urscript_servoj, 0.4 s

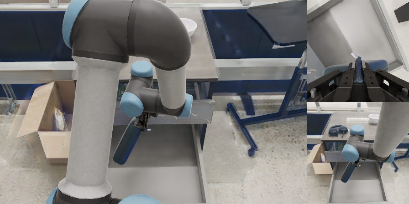R joints -195 -52 118 -155 -90 104, 541 -6 -96, 0 0 -100, -87 49 0, 9. Camera -283 -12 829, 72 -3 -69, -4 -100 0
servoj([-3.4056, -0.9072, 2.0511, -2.7121, -1.5708, 1.8162])
rq_move(227)

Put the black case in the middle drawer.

servoj([-3.4140, -0.6346, 1.9947, -2.9301, -1.5716, 1.8078])
rq_move(254)
